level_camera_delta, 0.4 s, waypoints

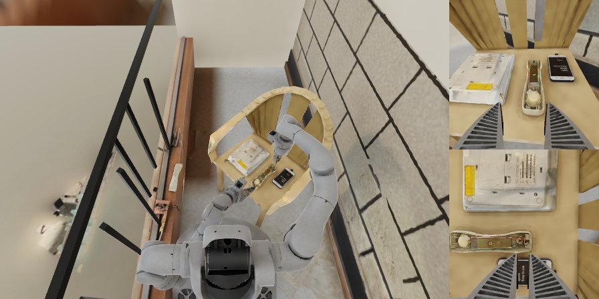R 316 1179 735, 0 100 3, 72 -2 70, 16. L 145 1217 603, 50 59 63, 75 6 -66, 71. Camera 1352, 1 82 57, 100 -1 0

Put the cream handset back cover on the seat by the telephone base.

R500499500500500500501 L401511576501485514501
